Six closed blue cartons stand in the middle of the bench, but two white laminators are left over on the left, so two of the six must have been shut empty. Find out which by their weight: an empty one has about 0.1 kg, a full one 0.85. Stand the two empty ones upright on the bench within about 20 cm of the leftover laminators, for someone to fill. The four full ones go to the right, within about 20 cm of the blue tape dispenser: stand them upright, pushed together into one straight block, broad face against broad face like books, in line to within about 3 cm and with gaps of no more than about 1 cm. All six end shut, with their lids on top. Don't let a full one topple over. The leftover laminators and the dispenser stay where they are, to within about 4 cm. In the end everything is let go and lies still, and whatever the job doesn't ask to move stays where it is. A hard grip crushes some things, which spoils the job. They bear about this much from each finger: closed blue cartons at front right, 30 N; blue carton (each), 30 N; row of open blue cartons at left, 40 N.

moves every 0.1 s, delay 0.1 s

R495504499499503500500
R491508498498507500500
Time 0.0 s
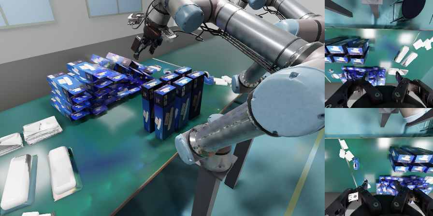C533 R601565585464587533433500426088 L479564442461587532437500423087

R481517496495514500500
R473525494493520500500
R463533492490526499500
R457539490489531499500
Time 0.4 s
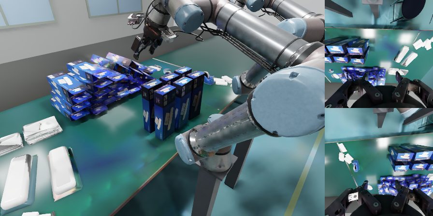C533 R597569584467589533426498433088 L479564442461587532437500423087

R452543489488534499500
R450545488487536499500
R448545487487537500500
R448546487487537500500
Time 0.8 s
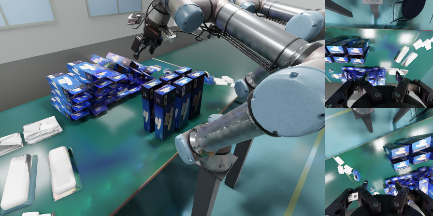C533 R587577582475592531413493452088 L479564442461587532437500423087

R448546487487537499500
R448545487487537499500
R448545487487537499500
R447545487487537499500
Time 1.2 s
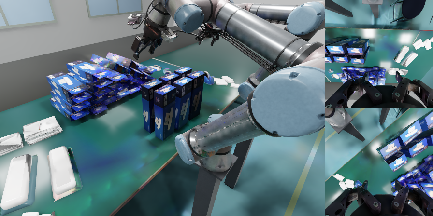C533 R573590579486596526402489486088 L479564442461587532437500423087

R447545487488538499500
R447545487487538499500
R447546486487538499500
R448546486487537499500
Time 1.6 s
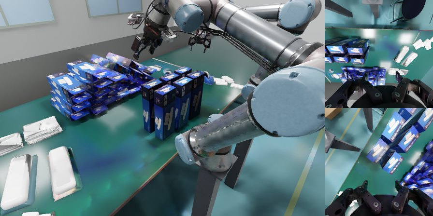C533 R561600575494598518402490518088 L479564442461587532437500423087

R448545486487537499500
R448545486487536499500
R453540487488532499500
R459535489490528500500
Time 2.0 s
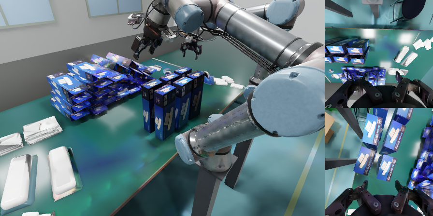C533 R550610573498600510411494545088 L479564442461587532437500423087

R468527491492522500500
R476520493494516500500
R484512496496510500500
R490507497498506500500
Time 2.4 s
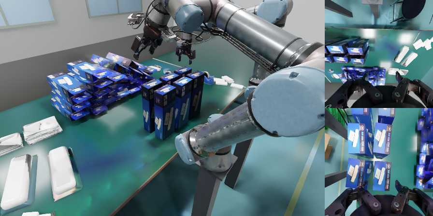C533 R540619570500600502424499565088 L479564442461587532437500423087

R495504498499503500500
R497502499
R498501499
hold
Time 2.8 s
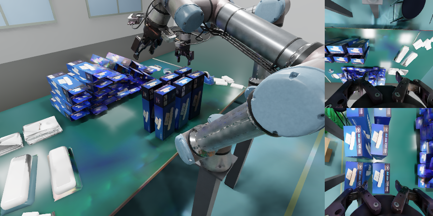C533 R539620570500600500426500568088 L479564442461587532437500423087

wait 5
R501509501
R501519501500501500500
R501532501
R502543500
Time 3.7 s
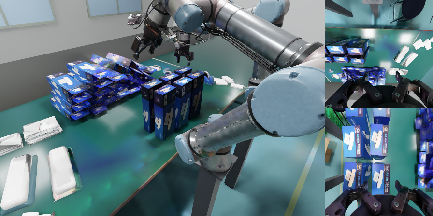C533 R538621570500600500427500568088 L479564442461587532437500423087

R502546500
R502547500
R501539500
R501530500
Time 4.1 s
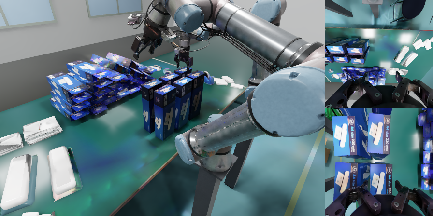C533 R538632570500600500427500568088 L479564442461587532436500423087

R501520500
R501512500
R501507500500500500485
R501504500500500500485
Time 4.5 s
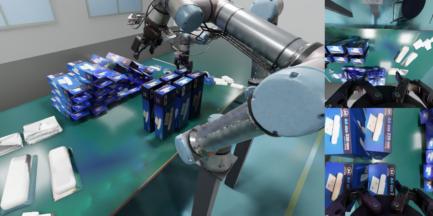C533 R538637570500600500427500568088 L479564442461587532436500423087

R501503500500500500485
hold
hold
hold
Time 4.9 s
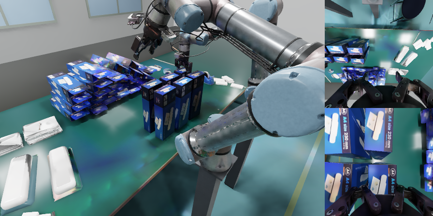C533 R538638570500600500427499568073 L479564442461587532436500423087

hold
R501499500499500500506
R501498500499500500506
R501498500500500500506
R500498500500500499506
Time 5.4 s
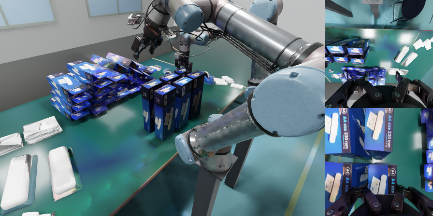C533 R539638570500600500427500568075 L479564442461587532436500423087

R500498500500500500495
R500499500500500500493
R499499500500500500493
R499499500500500500493
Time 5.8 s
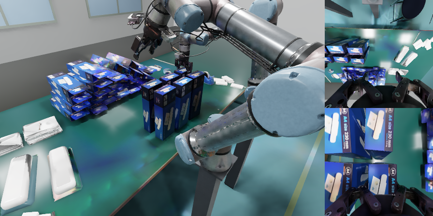C533 R539638570500600500427500569076 L479564442461587532436500423087

hold
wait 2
R500495500
R500490500
R500484500
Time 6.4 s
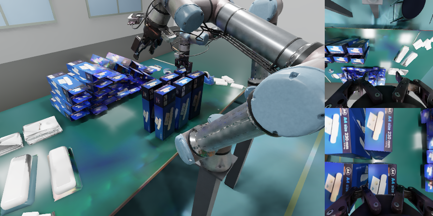C533 R538638570500600500427500569073 L479564442461587532436500423087

R500478500
R500479500
R501481500
R501487500
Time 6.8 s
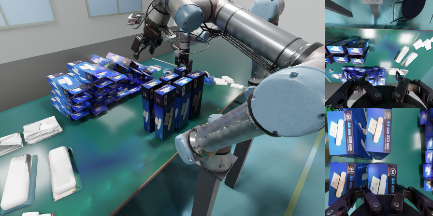C533 R538634570500600500427500569073 L479564442461587532436500423087

R501492500
R500495500
R500497501
hold
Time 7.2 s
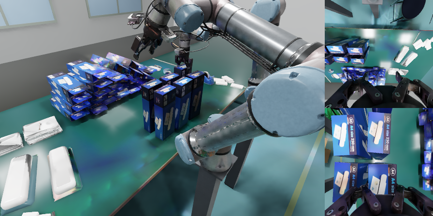C533 R538631570500600500427500569073 L479564442461587532436500423087

hold
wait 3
R500507500
R500512500
R500518500
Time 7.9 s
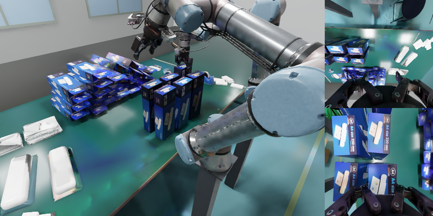C533 R538631570500600500427500569073 L479564442461587532436500423087

R501523499
R501521499
R501519499
R500513499500500500509
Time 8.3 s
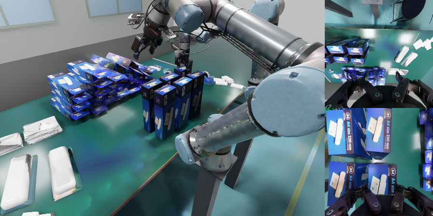C533 R538635570500600500427500569073 L479564442461587532436500423087

R500509499500500500509
R500505499500500500509
R500504499500500499509
R501495499
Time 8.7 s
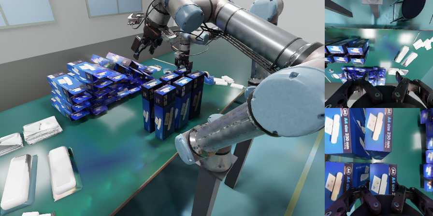C533 R538637570499600500427499569080 L479564442461587532436500423087

R501487499
R501472499
R500458500
R503448497500500500506
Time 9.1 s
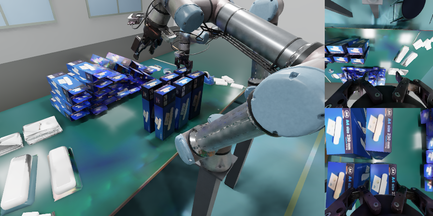C533 R539635570500600500427500569081 L479564442461587532436500423087

R506442494500501500506
R515448485500501500506
R524456476500502500506
R538473461500503500500
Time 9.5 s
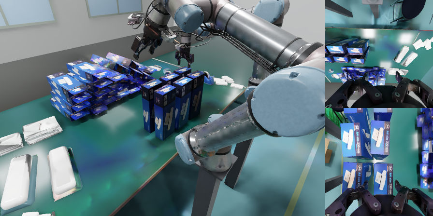C533 R540623568500600500427501569086 L479564442461587532436500423087

R549487449500504500500
R551498447500504500500
R549504450500504500500
R538505461
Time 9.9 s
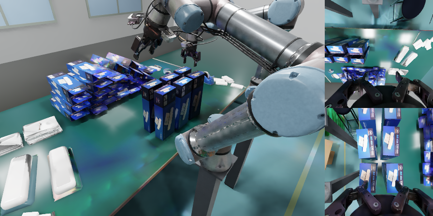C533 R550618558500600500429501571087 L479564442461587532436500423087

R528504471
R517503482
R510501489
R505501494
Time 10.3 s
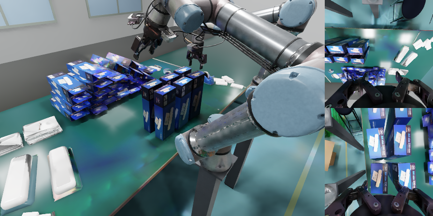C533 R558619550500600500431501572087 L479564442461587532436500423087

R502500497
hold
hold
hold
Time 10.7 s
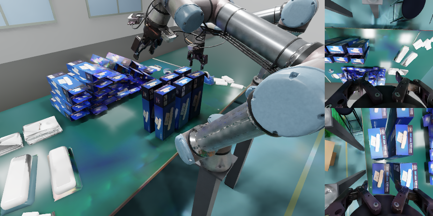C533 R559620549500600500431501572087 L479564442461587532436500423087

hold
R501509501500499500500
R501519501500498500500
R501533501
R501543502
R501547501
R500548501
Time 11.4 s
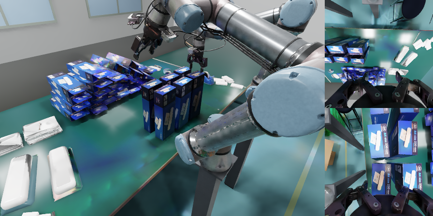C533 R559626549500600500430500571087 L479564442461587532436500423087

R500540501
R500531501
R500520501
R500512501
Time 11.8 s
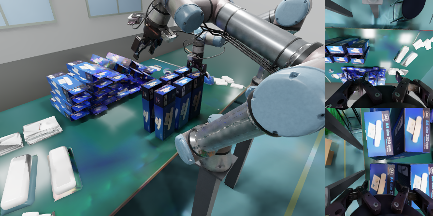C533 R559636549500600500430500571087 L479564442461587532436500423087

R500507501500499500485
R500505501500499500485
R501503500500499500485
hold
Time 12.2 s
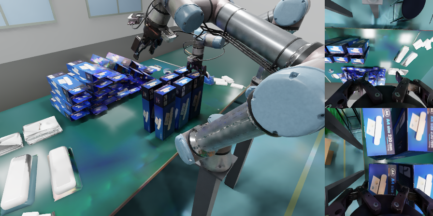C533 R559638549500600500429500571087 L479564442461587532436500423087

R501495500
R500489500
R501483500
R500477500
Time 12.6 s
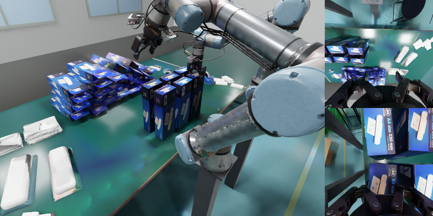C533 R559638549500600500429501570073 L479564442461587532436500423087

R499476501
R499478501
R499484501
R499488500
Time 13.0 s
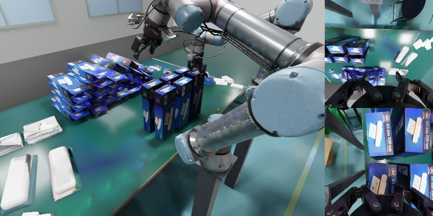C533 R559634549501600499429501570073 L479564442461587532437500423087

R499492500
R499494500
R499495500
R499495500
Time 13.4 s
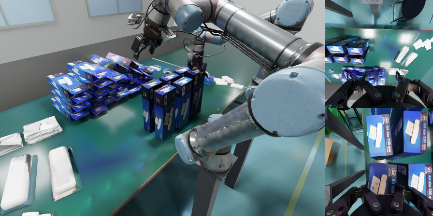C533 R559632549501600500429501570073 L479564442461587532437500423087

R499496500
R499497500
hold
hold
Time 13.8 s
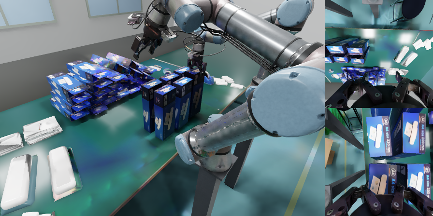C533 R559631549500600500429500570073 L479564442461587532437500423087

hold
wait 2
R506502507 L504504508500497499500
R512502513 L508507517500494498500
R524503527 L517516536500488495500
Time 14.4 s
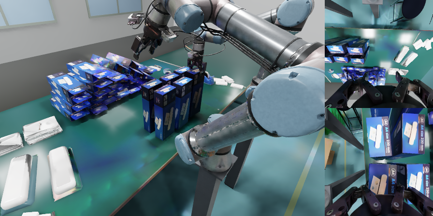C533 R559631550500600500429500571073 L479564443461587531437500422087

R534503538 L524524551500483493500
R548502553 L532531568500478491500
R560501565 L538536580500474490500
R563501575 L543540588500471489500
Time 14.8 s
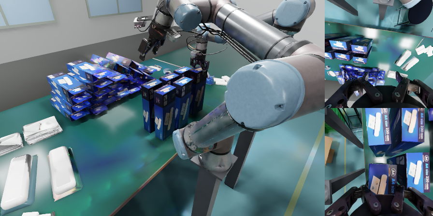C533 R566631558500600500429500571073 L484569454462589527448503415087

R564501581 L545540593501469489500
R551501587 L547541595501468488500
R538501592 L547542596501468488500
R522501596 L547542596501468488500
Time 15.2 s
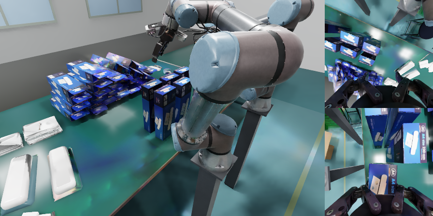C533 R579631575500600500429500571073 L493577473465592519468507406087

R511501598 L548543596501468488500
R502501597 L548543596501468488500
R497501596 L548543597501468488500
R494501595 L548543597501468488500
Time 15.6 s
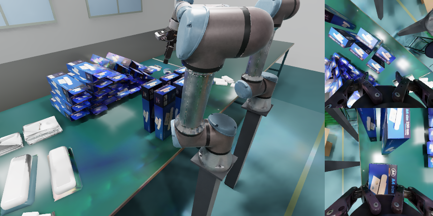C533 R584631601500600500429500571073 L505589499471595510498510401087

R492501594 L548543597501468487500
R492501594500499500500 L548543597501468487500
R491501594 L547543597500468487500
R491502595 L547543598500468487500
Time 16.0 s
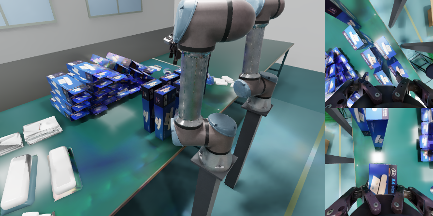C533 R581631623500600500429500570073 L516599522480598504526510404087

R491502595 L547543598500468487500
R492502595 L547543597501468488500
R492502595 L546542595501469488500
R493502596 L542538585501472489500
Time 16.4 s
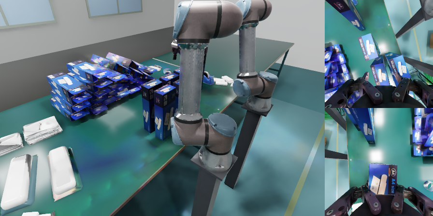C533 R579631643500600500429500570073 L526608543488599501548506413087

R493502596500499500500 L537534575501476490500
R493502596 L528526557500481493500
R493502596 L521519543500486494500
R493502594 L514512527500491496500
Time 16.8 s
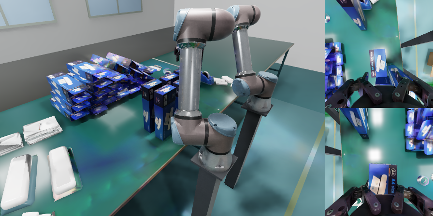C533 R577631669500600500428500570073 L536617564498600500568502427087

R493502593 L509508516500495498500
R494503582 L505504508
R495504573 L503503504
R497511553 L502501503
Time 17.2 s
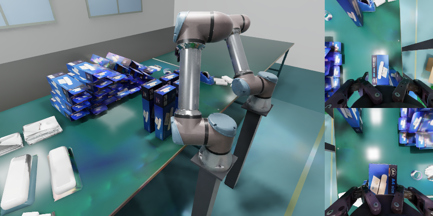C533 R574631692500600500428500569073 L538619569500600500572500431087

R498516536 L501501502
R500519521
R500519511
R501516506
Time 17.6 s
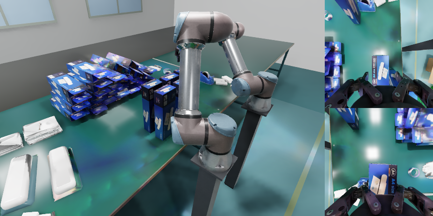C533 R573634702500600500428500569073 L538619570500600500573500431087

R501514503
R501510502
R501508501
R501505501
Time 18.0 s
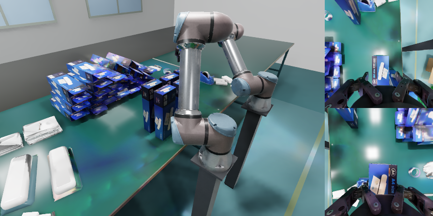C533 R573637703500600500428500569073 L539620570500600500573500431087

R501504501
R501503500
R501502500
R501502500
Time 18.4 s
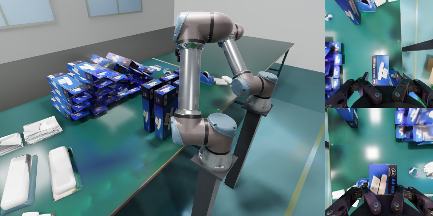C533 R573638703500600500428500569073 L539620570500600500573500431087

hold
hold
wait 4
R500499500500500500509 L498509499
R500498500500500500509 L497519499500498500500
